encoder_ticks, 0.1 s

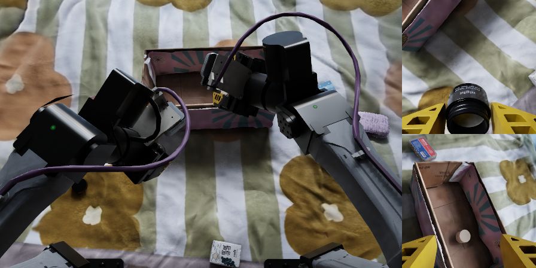R joints 22 78 63 -25 -18 -50, 347 -56 268, 56 56 -61, 82 -33 46, 50. L joints -36 72 74 -70 7 9, 206 76 250, 23 -32 -92, -73 -68 6, 34. Camera -8 -4 865, 38 -1 -93, 0 -100 1
2296,2936,2767,1765,1840,1479,50,1640,2862,2888,1251,2132,2150,34

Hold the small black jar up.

2294,2882,2683,1942,1762,1527,56,1695,2791,2934,1222,2180,2176,28
